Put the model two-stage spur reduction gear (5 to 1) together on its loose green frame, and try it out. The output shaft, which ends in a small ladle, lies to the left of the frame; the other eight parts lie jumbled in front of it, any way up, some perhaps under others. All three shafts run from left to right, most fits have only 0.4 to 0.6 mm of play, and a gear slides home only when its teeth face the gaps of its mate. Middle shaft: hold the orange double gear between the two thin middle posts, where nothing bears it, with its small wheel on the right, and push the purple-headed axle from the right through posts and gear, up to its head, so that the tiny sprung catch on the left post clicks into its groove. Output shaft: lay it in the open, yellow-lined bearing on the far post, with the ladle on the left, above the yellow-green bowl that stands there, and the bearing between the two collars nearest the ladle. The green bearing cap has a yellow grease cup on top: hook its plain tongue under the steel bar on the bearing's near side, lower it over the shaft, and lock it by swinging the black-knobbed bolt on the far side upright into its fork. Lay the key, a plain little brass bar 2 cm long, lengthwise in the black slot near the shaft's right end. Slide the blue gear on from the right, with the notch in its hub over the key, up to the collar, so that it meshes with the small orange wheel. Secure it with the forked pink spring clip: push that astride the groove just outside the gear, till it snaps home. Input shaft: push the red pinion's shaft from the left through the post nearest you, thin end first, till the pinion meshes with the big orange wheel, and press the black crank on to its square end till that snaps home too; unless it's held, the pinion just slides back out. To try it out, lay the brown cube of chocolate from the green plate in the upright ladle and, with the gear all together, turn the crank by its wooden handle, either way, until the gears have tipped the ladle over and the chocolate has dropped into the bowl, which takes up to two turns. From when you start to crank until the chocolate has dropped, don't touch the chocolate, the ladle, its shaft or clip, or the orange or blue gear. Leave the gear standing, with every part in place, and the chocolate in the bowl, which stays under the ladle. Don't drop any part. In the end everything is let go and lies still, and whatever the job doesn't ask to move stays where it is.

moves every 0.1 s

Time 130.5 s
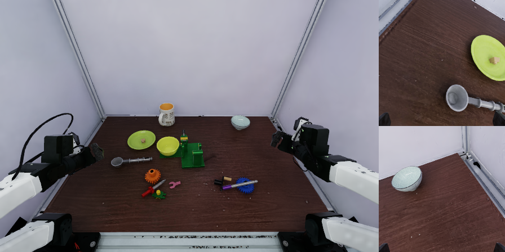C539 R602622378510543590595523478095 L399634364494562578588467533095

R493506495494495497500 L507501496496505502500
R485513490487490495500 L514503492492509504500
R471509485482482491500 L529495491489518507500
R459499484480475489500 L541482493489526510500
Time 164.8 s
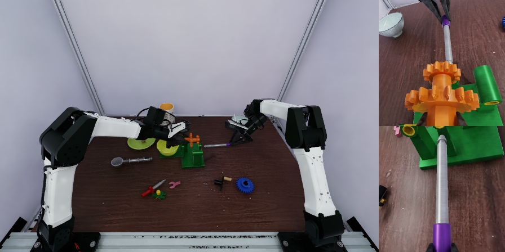C539 R550647392432569474491527596016 L500636389585549519506526404025

R499495501
R501496501
R501497501
R501497501
R501497501
R501497501
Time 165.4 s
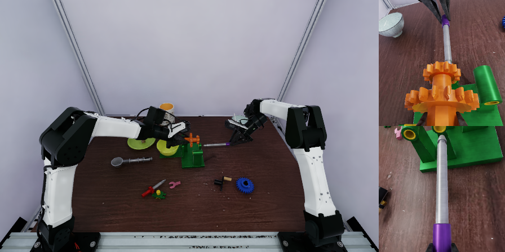C539 R550646393431568474491527596016 L500636389585549519506526404025

R501497500
R501498500
R501499500
hold
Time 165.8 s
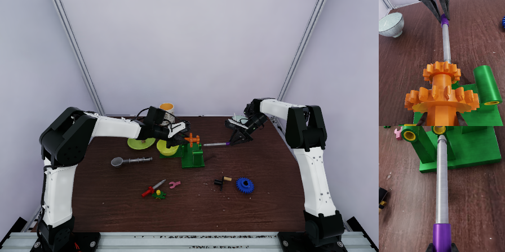C539 R550646393431568475491526596016 L500636389585549519506526404025

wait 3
L501498501502499497490
L502495503503499495490
L501498502503498492490
L498504498501498491490
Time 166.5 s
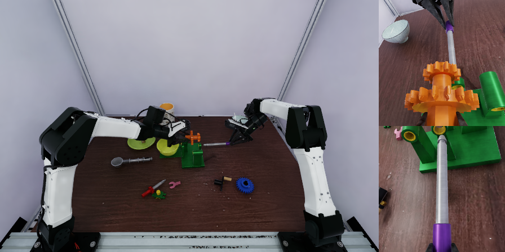C539 R550646393431568475491526596016 L501634390587544521508530405025

L495513493498498493490
L495516491496499494490
L496512493497499495490
L496510494496500497490
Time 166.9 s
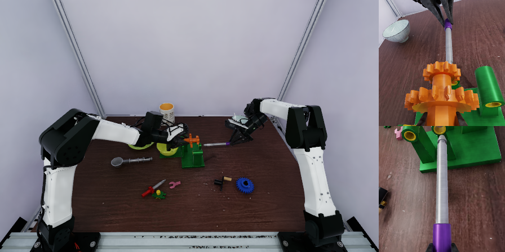C539 R550646393431568475491526596016 L500637389588541523511530405025

L498509495496500498490
L500508496496500498490
L502509495496500499490
L503511495496500499490
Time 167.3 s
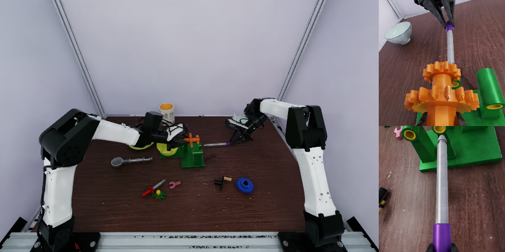C539 R550646393432568475491526596016 L500636389589539523512530405025

L502512495496501500490
L501513496496500500490
L500513496496500500490
L500513496496500500490
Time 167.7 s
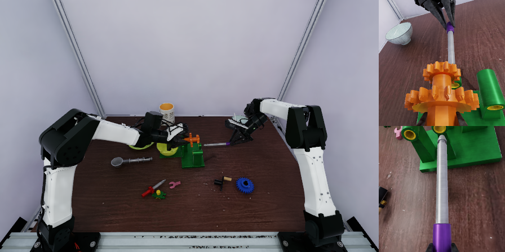C539 R550646393432568475491526596016 L500636389589539524512530405025

L500513496496500500490
L500514496495500500490
L500514496495500501490
L500515496496501501490
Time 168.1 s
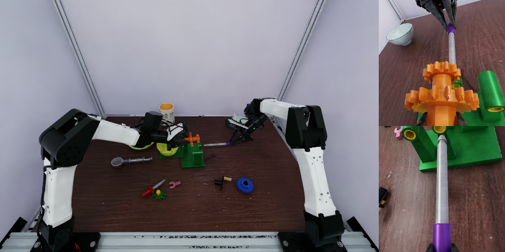C539 R550646393432568475490526596016 L500635389589538524513529405025

L500514496496501501490
L499513497497501501490
L499509498
L500504498
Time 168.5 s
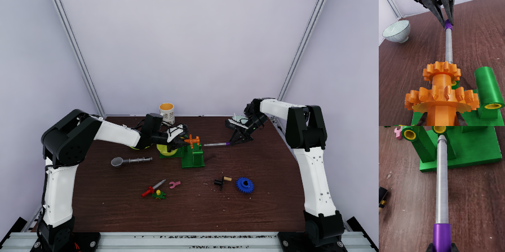C539 R550646393432568475490526596016 L500638389589539523512527405025

L500504499
L500504499
L500504499
L500504499
L500504499
L500503499
L500503499
L500503499
L500503499
L499502499
L497502498
L496499498498500502490
L494496498
L493493498
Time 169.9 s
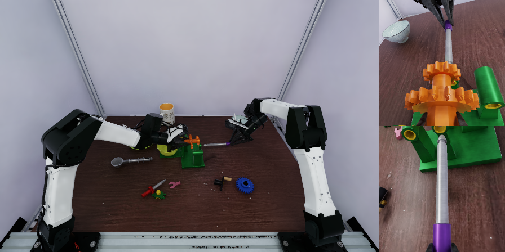C539 R550646393432568475490526596016 L500638388589539522512527404025

L492491498
L494488499500500500490
L494488499
L496489499
L496490499501500500490
L496493498
L496497498
L496498499
L495499499
L496499499
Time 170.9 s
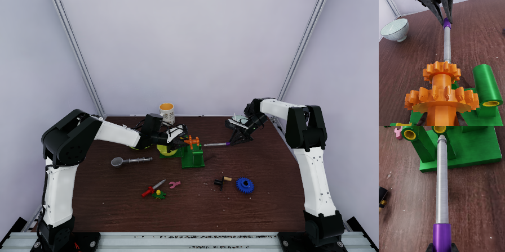C539 R550646393432568475490526596016 L500639388589539522512526404025

L497499499
L499500499
L500500500
L501500500
L501501500
hold
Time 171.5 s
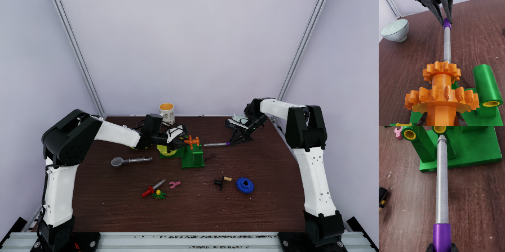C539 R550646393432568475490526596016 L500639388589539522512527404025

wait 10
L500502500
L499504500
L499505499499500501490
L499506499
L497506499499500502490
L495507499
L493507500499500503490
L491506499499500503490
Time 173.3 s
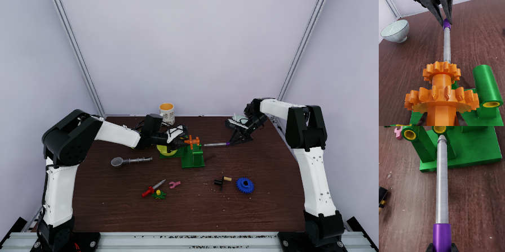C539 R550646393432568475490526596016 L500639388590539522512527405025

L491506500499500503490
L491506500498499503490
L491507500498499504490
L490508499497499504490
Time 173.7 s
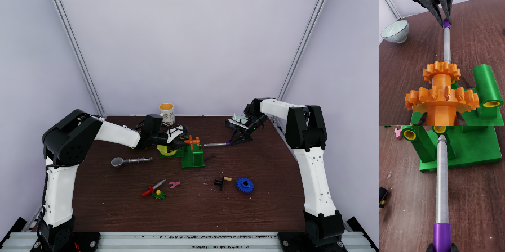C539 R550646393432568475490526596016 L500639388590539522511528405025

L491511499497499505490
L491514498496499507490
L491516499496499508490
L492518499496498510490
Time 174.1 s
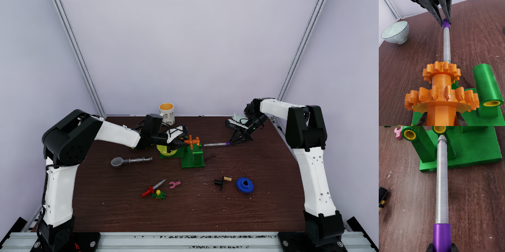C539 R550646393432568475490526596016 L500639388590539522510530405025

L494518499496498509490
L495519499495498509490
L496520499495498509490
L497521499495498509490
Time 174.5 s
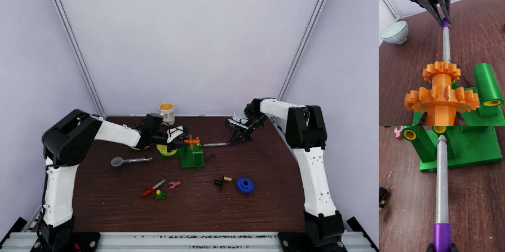C539 R550646393432568475490526596016 L500638388589540521509531405025

L497521499495498508490
L497521499495497508490
L497521499495497508490
L497521499495497508490
L497521499495497508490
L497521499495497508490
L497521499495497508490
L497521499495497507490
L497521499495497507490
L497521499495497507490
L496522499495497508490
L496523498494497508490
L496522498494497508490
L496522499495497508490
L497521499495497508490
L497521499495497507490
L497521499495497507490
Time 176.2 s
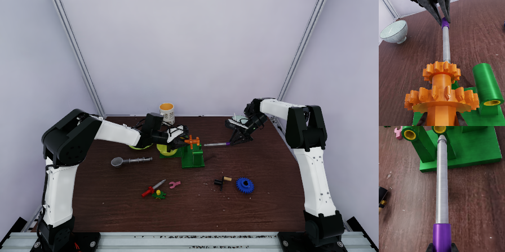C539 R550646393432568475490526596016 L500638388589540521509530405025

L497521499495497507490
L496522499495497508490
L500500500500500500490
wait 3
L500500501499499500490
hold
L500497501497498499490
L500494501497497498490
L500492502496497498490
L500491502497497498490
L501490502498498498490
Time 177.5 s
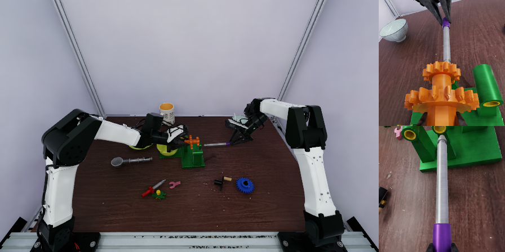C539 R550646393432568475490526596016 L500638388589540521510527404025

L501490502
L501490502
L501490502
L501490502
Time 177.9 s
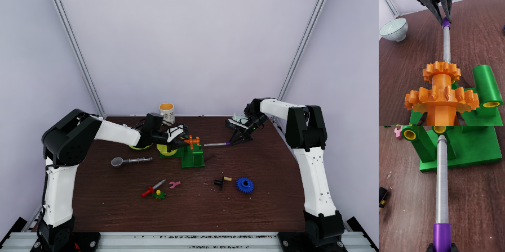C539 R550646393432568475490526596016 L500638388589540521511526404025

L501490502
L501490502
L501490502
L500490502
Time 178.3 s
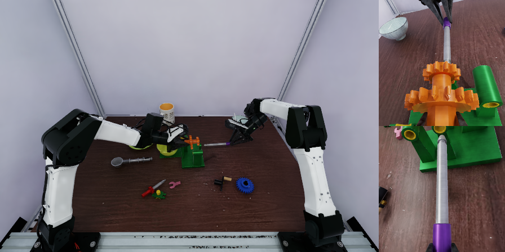C539 R550646393432568475490526596016 L500638388589541521512525404025

L500491502
L501491502
L501491502
L501491502
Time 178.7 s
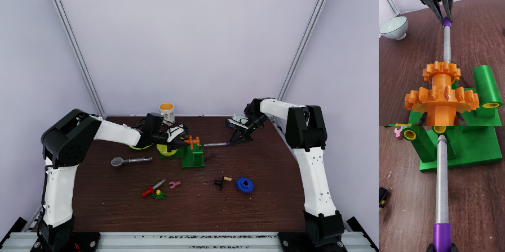C539 R550646393432568475490526596016 L500638388588541522512525404025

L501491502
L501492502
L501492502502500498490
L501492502502500498490
L501492502502500498490
L501492502502500498490
L501492502502500498490
L501493502
L501493502
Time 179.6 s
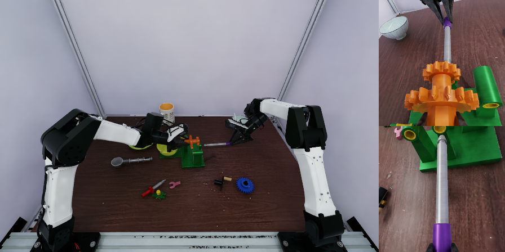C539 R550646393432568475490526596016 L500638388588541522512525404025

L501494501
L501494501
L501495501
L501495501
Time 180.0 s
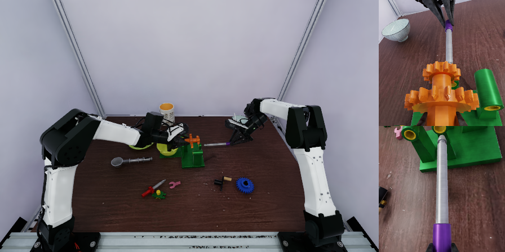C539 R550646393432568475490526596016 L501636389589539523513527404025

hold
L499506499
L498511498497501502490
L498511498497501502490
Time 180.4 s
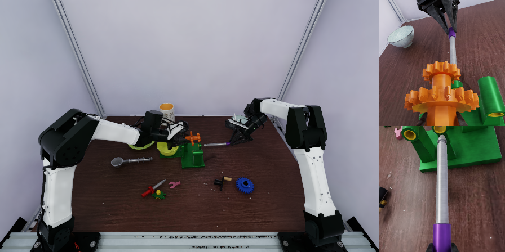C539 R550646393432568475490526596016 L501634389590537524513529405025

L498511497497501502490
L498511498497500502490
L498511498498500502490
L498511498498500502490
L496511498497500503490
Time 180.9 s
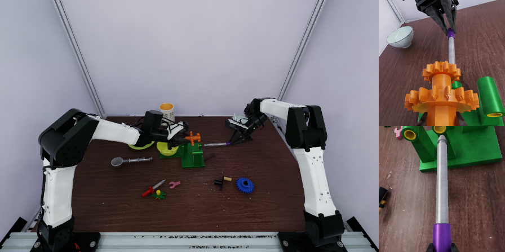C539 R550646393432568475490526596016 L501634389590537523513528405025

L494512497497500504490
L493511496497501504490
L492508496498501503490
L493505497
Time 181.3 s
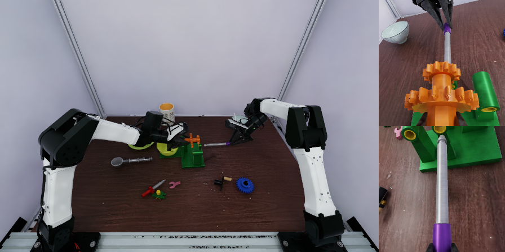C539 R550646393432568475490526596016 L501636388589540521511525404025

L494503498
L494503499
L495502500502500500490
L495505500
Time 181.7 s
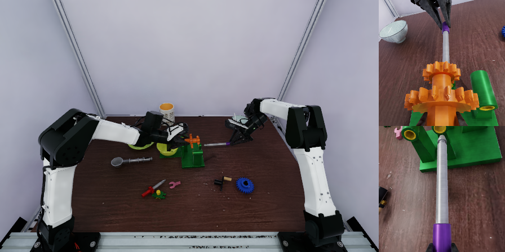C539 R550646393432568475490526596016 L500636387589541520511525404025

L496509500
L497508500501499500490
L499505501
L501504502
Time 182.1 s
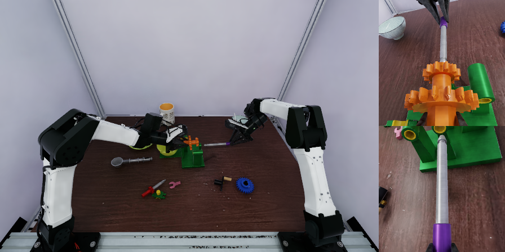C539 R550646393432568475490526596016 L499638387589542520511525404025

L502504502
L504503502
L505504502
L506505502
L506505502
L505505503
L504506504
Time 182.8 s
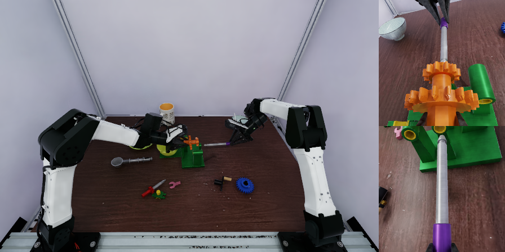C539 R550646393432568475490526596016 L499638387589541521511525404025

L504506504
L503506504
L502504503
L502500502
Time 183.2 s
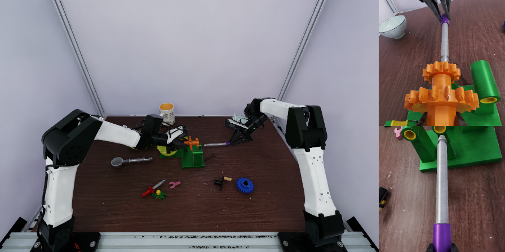C539 R550646393432568475490526596016 L500640388589541522511526404025

L502498501
L502497501
L502497501
L502497501
L501498501
L501498501
L501497501
L501497501
L501498501
L501498501
L501498501
L500499501501501500490
L499500501
L497500501501501501490
L494502501
L493502501501501502490
L492503501
L492503500
L492503499
L493504499500501503490
L493505498500501503490
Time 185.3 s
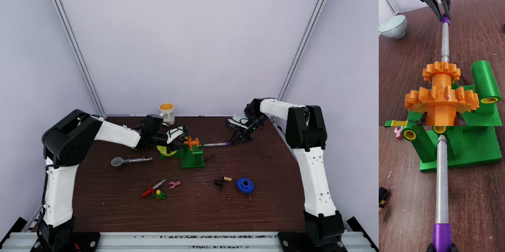C539 R550646393432568475490526596016 L500640388589541522511526404025

L494508498500501505490
L494511497499500507490
L494513498499500508490
L494515500498500509490
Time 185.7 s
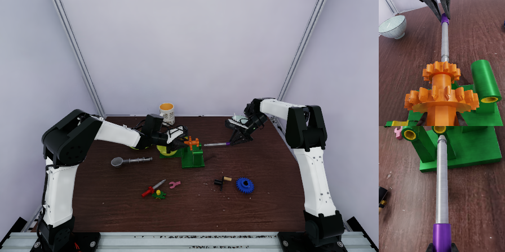C539 R550646393432568475490526596016 L500640388588542522511527404025

L495516500498500509490
L497517500498500508490
L497517499498500507490
L498517498499500506490
